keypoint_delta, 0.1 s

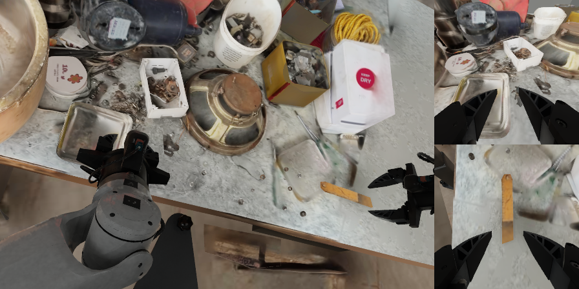R 727 661 224, -34 94 6, 18 0 98, 62. L 117 653 266, 11 64 76, 99 0 -14, 51. Camera 692, 38 84 38, 91 -41 0

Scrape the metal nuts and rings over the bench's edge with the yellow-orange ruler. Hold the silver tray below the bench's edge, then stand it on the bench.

R499506500502501513498501490 L500506502483500502517500497
